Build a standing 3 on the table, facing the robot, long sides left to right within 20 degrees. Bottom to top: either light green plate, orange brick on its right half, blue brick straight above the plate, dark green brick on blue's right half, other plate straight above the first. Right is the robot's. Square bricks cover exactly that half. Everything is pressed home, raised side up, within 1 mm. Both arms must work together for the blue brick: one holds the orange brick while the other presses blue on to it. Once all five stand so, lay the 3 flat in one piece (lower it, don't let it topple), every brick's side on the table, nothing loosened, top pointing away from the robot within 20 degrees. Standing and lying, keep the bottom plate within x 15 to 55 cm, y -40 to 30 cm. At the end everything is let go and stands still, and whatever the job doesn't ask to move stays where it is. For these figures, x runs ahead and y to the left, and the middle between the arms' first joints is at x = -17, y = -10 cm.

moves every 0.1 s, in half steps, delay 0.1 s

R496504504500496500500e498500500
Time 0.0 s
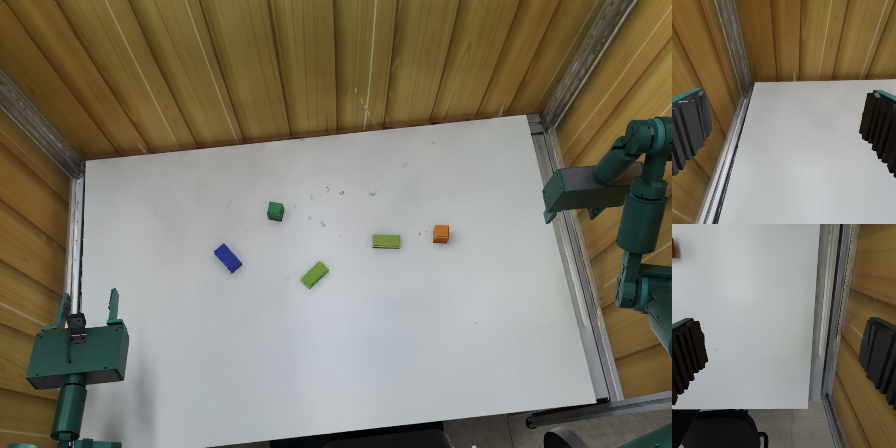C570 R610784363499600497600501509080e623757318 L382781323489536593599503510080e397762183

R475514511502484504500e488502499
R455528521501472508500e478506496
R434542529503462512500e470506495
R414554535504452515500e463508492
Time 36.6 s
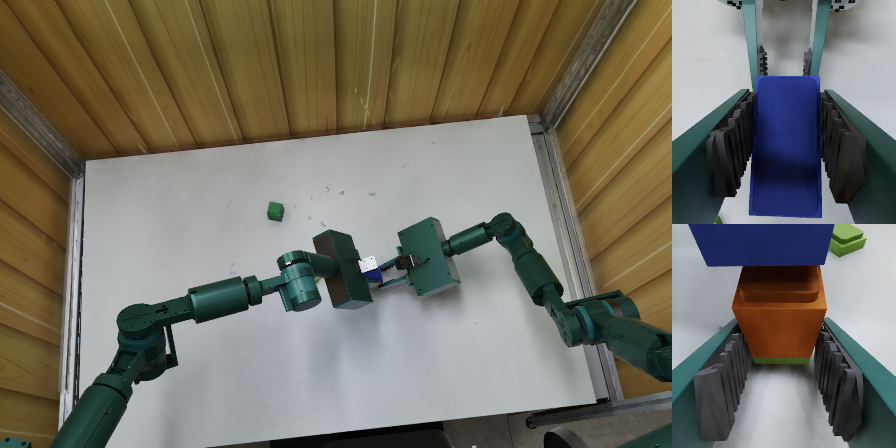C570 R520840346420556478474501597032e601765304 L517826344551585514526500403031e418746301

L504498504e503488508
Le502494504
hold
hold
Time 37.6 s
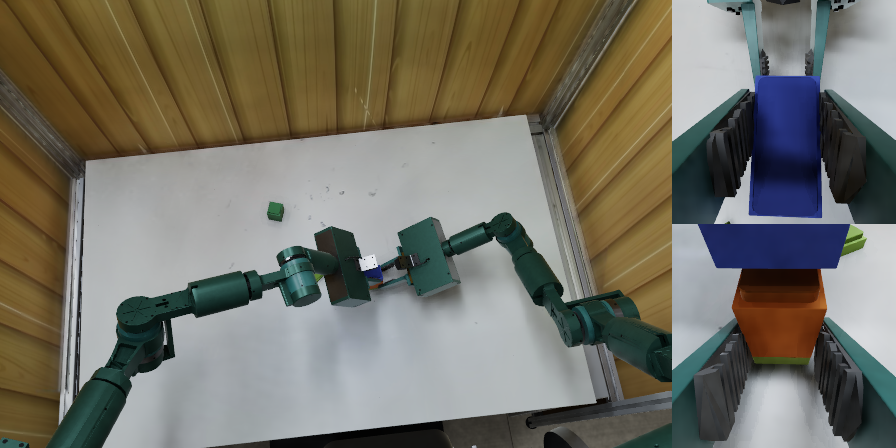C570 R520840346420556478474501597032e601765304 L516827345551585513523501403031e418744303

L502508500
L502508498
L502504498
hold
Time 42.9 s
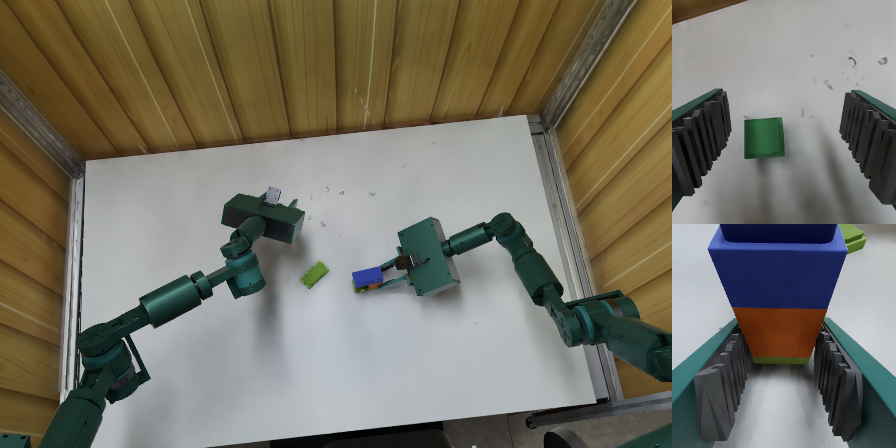C570 R519840346420556478474501597032e601765304 L462827388514577562597501476058e400756294

L486518500500494500500e503508490
hold
hold
hold
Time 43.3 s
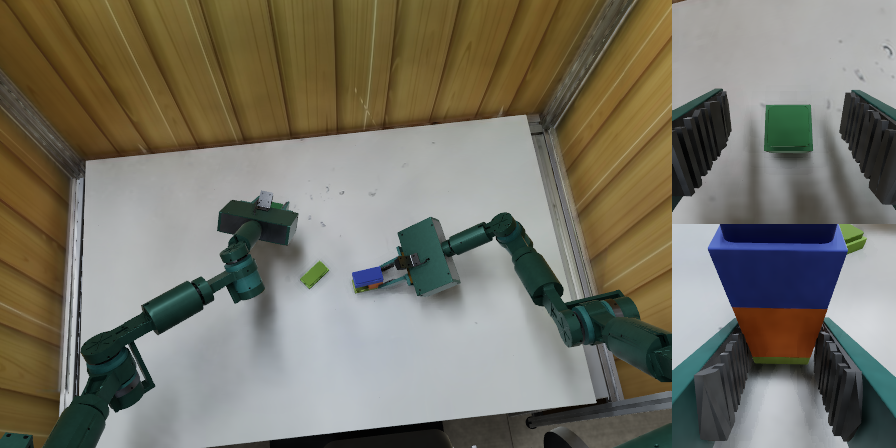C570 R519840346420556478474501597032e601765304 L460829388513577563598501478058e402758291

hold
L502520500e513504495
L502558500500498500500e534510488
L502564498e538510488
L504532496e519504494
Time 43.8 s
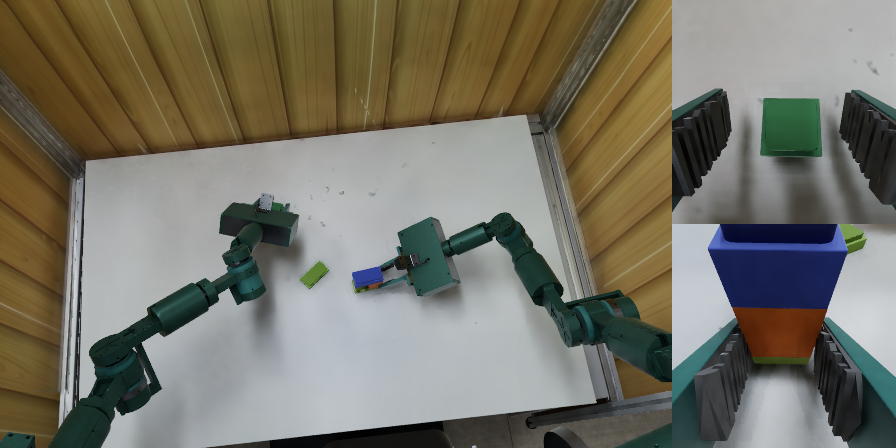C570 R519840346420556478474501597032e601765304 L459838388512577563598501480058e405759290

L504506498
hold
hold
hold
L500500500500498500460
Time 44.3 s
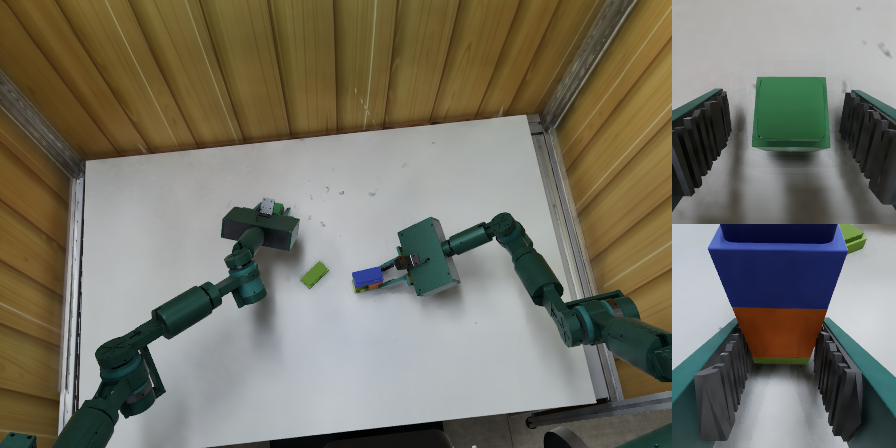C570 R519840346420556478474501597032e601765304 L460839388512577563598501480058e407759290

L500500500500498500460
L502500500500500500460
L500500500500500500463
L498500500500500500470
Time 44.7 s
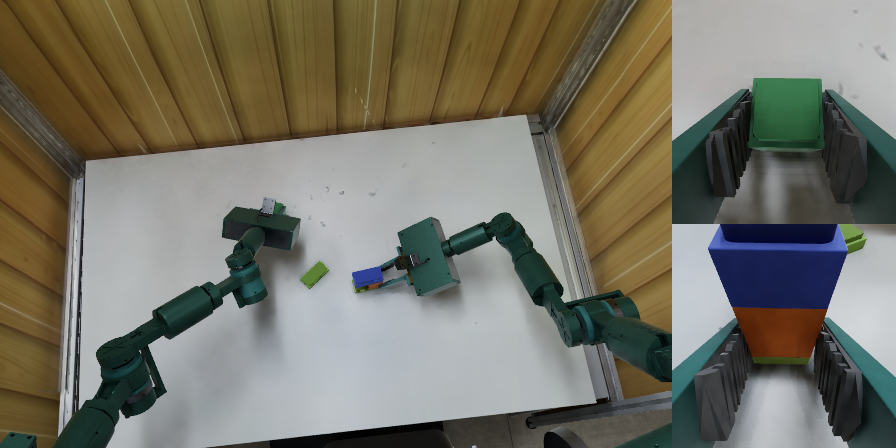C570 R519840346420556478474501597032e601765304 L460839388512577563598501480032e407759290

L498500500500500500470
L502500500500500500470
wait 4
L500480500
L500460500
L517448488500514500490
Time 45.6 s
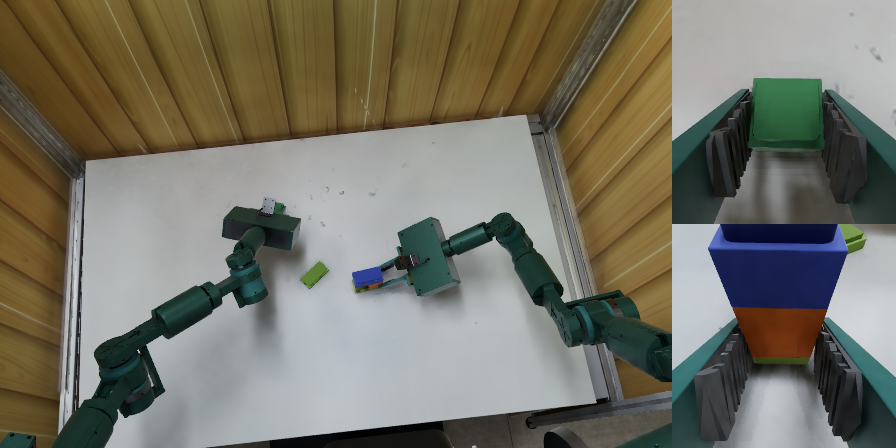C570 R519840346420556478474501597032e601765304 L461835388512577563598501480032e404758290

L535444474500530500490
L539442470500534500490
L539442470500534500490
L542442468500534498490
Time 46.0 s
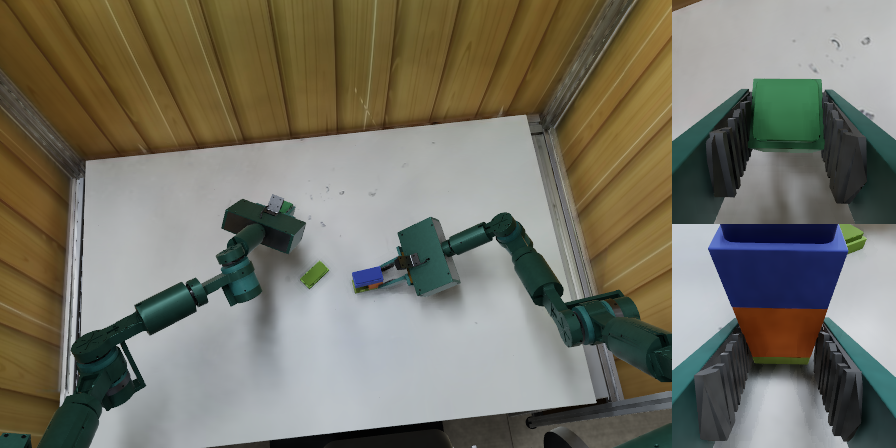C570 R519840346420556478474501597032e601765304 L470822382527577558590501457032e396756293

L539442470500532498490
L539442470500534500490
L541440470500534500490
L541440470500534500490
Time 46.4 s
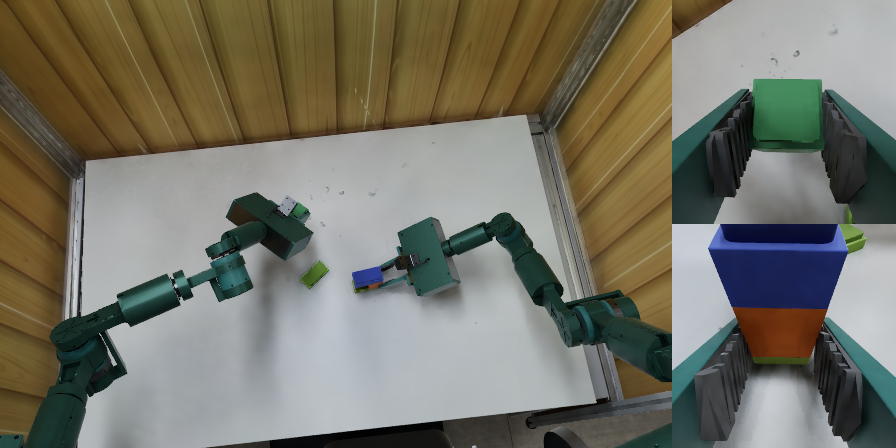C570 R519840346420556478474501597032e601765304 L479810375542577549576500435032e390750298

L542440468500534500490
L542440468500534500490
L542440468500534500490
L524466484500518500490
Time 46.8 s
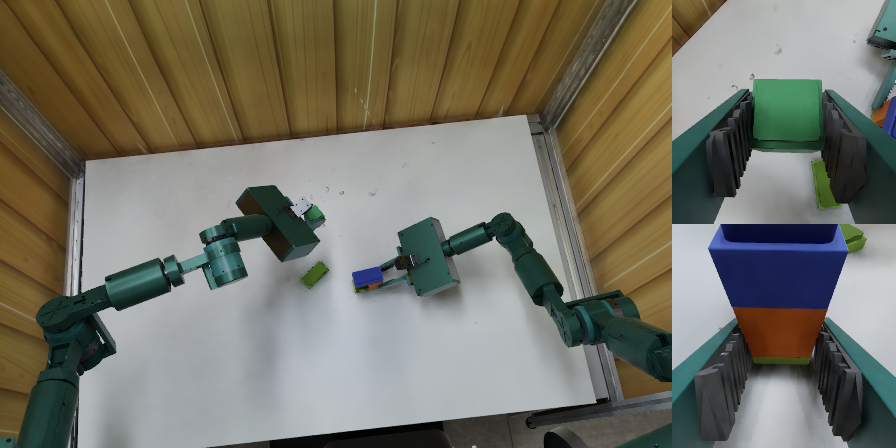C570 R519840346420556478474501597032e601765304 L488797367553577536556501417032e388743304

L506490499
hold
hold
hold
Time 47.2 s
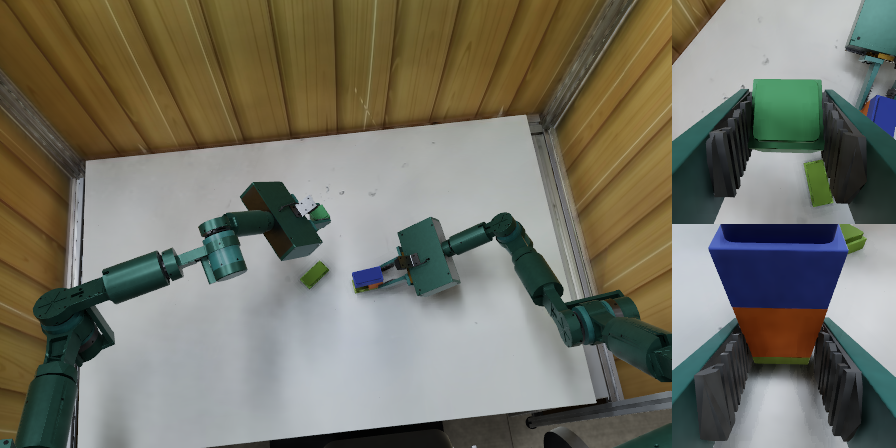C570 R519840346420556478474501597032e601765304 L489796367553577536554501416032e390741305

L513512491500504500490e508506499
L548540467498516502490e535516494
L587570439496530502490e568528489
L614584418496536500490e587536481
L614580410498534498490e589534476
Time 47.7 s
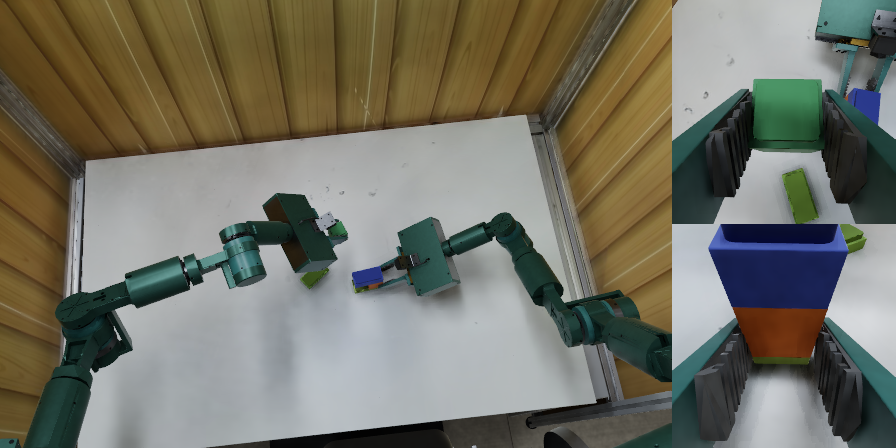C570 R519840346420556478474501597032e601765304 L507811355559578522535500406032e401745303

L599564418500530498490e577528476
L564538445500518498490e550516483
L527514477500506498490e519506492
L504504496
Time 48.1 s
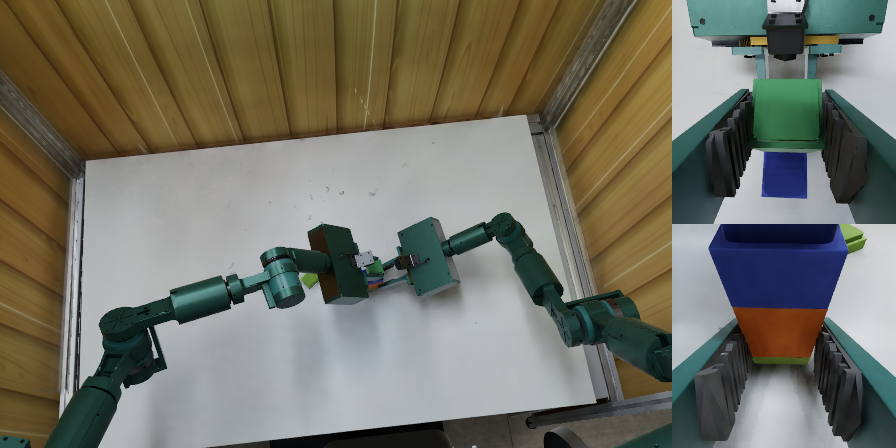C570 R519840346420556478474501597032e601765304 L518818345562577515524500403032e410749300

hold
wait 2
L496500502
L493502505502502500490
L493502505
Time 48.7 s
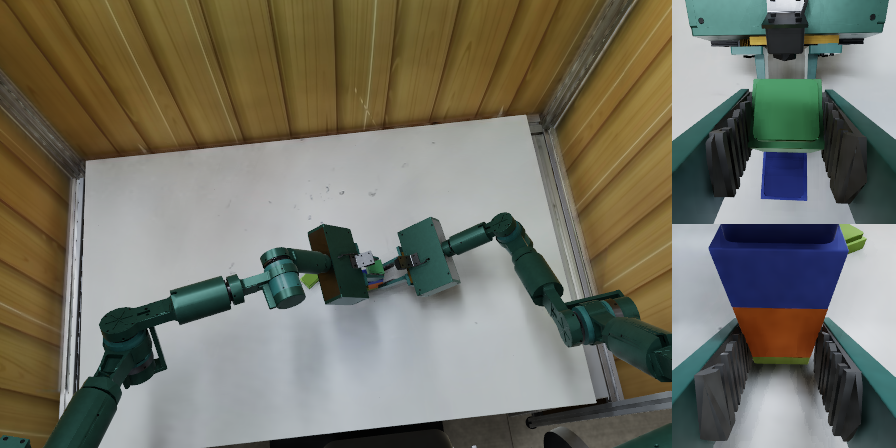C570 R519840346420556478474501597032e601765304 L518818345562577516523501403032e410749300

L500506500
L502510500
L502510498
L500504498
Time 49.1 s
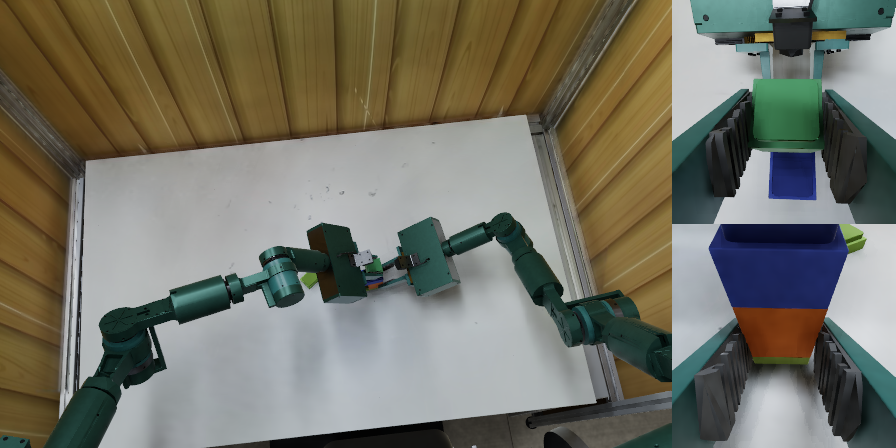C570 R519840346420556478474501597032e601765304 L517819346562577516524501403032e410749300

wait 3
L502502498
L505502494
L502504496
L500506498
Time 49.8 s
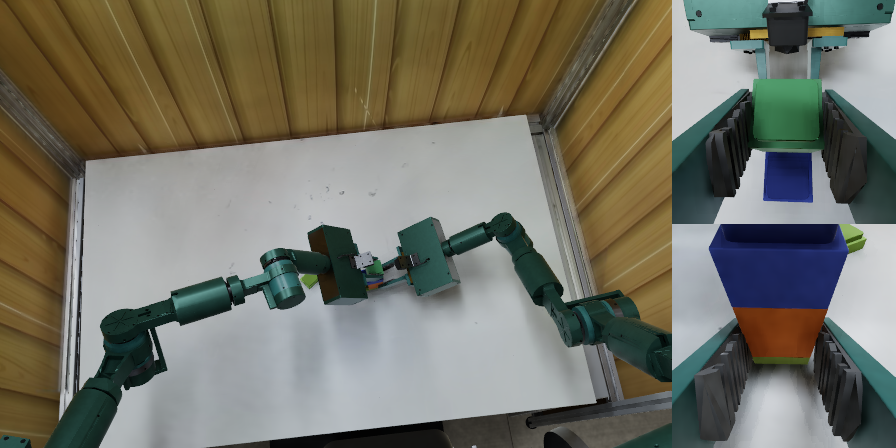C570 R519840346420556478474501597032e601765304 L518820345562577516523501403032e411750299

L500504498
L500506500
L500506500
L500506498
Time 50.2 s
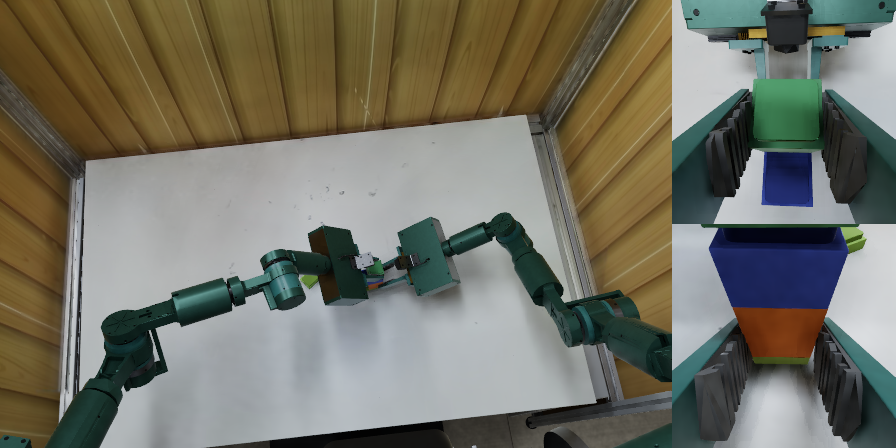C570 R519840346420556478474501597032e601765304 L518821345562577516524501403032e411750299

L498506498
L496508498
L496508500
L496508498
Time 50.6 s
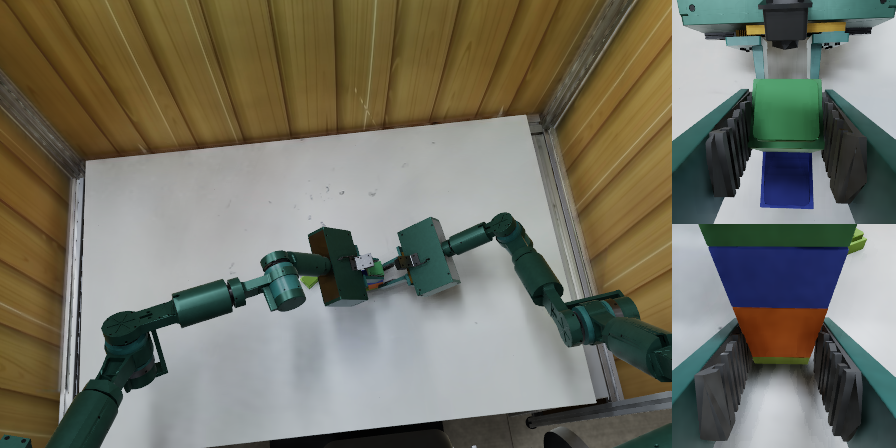C570 R520840346420556478474500596032e601765304 L518822345563576516524501403032e411751298

L496506498
L500500500
hold
hold
